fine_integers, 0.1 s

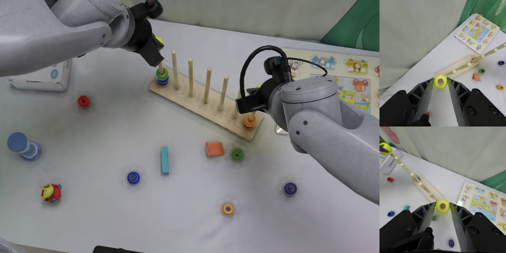R 423 -126 238, 46 20 -87, 41 -91 0, 27. L 488 96 234, 32 -31 -90, -70 -71 0, 27. Camera 81 -39 1092, 28 4 -96, 16 -99 0
42314,-12639,23797,-28732,-6174,-7670,2747,48821,9633,23444,26846,-10985,6273,2734

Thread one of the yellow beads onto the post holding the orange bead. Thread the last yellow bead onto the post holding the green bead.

42257,-12678,23205,-28744,-6132,-7618,0,48806,9630,22827,26860,-11001,6243,0
